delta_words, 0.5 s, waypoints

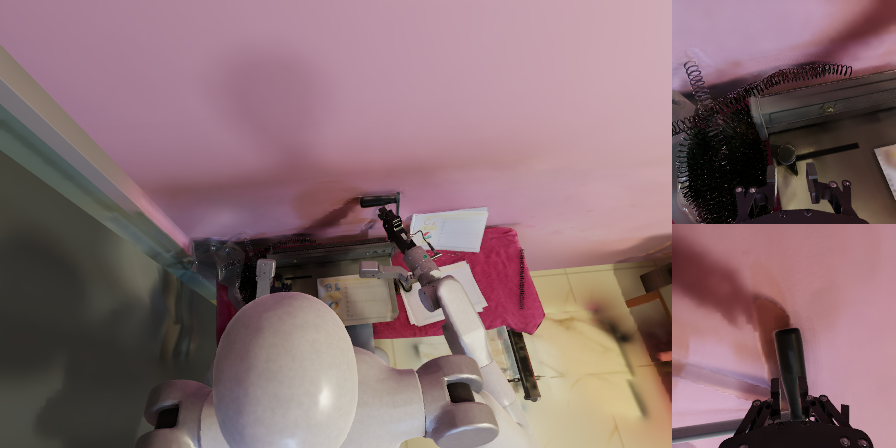R 105 957 442, -45 21 87, -2 -97 23, 16. L -192 1115 302, 5 69 72, 100 -1 -6, 28. Camera 1237, -2 92 40, 100 2 0

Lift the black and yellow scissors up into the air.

R tipaway 0 close 1 L up 12 near 9 tipaway 0 open 1
